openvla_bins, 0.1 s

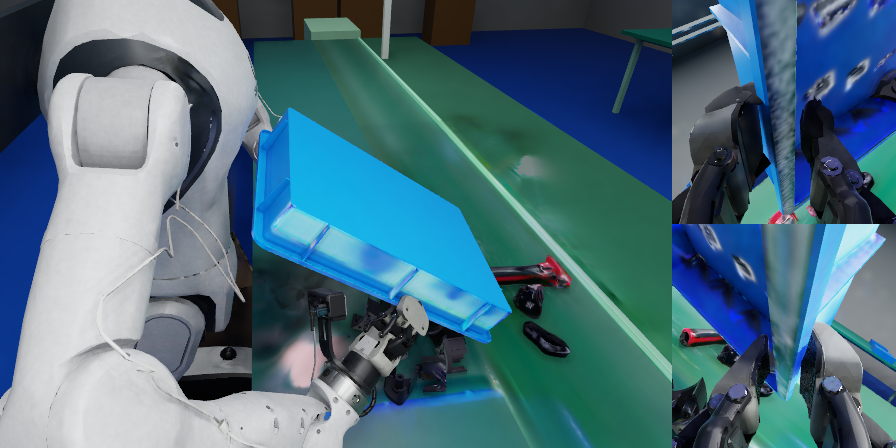R 115 122 677, 64 -69 35, 44 -4 -90, 19. L 89 -57 897, 62 -14 -77, -23 90 -36, 21. Camera 707, 0 -84 -55

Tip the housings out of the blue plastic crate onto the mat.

126 127 129 129 136 117 0 126 127 128 129 136 117 0
